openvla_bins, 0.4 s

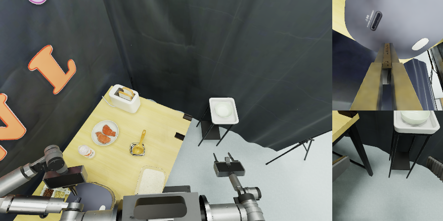R 372 295 1133, -2 -42 91, 100 -4 1, 92. L -457 419 854, 1 83 56, 98 -12 17, 0. Camera 1282, 0 -46 -89

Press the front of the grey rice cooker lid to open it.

128 128 128 128 128 128 255 175 154 144 95 151 158 0
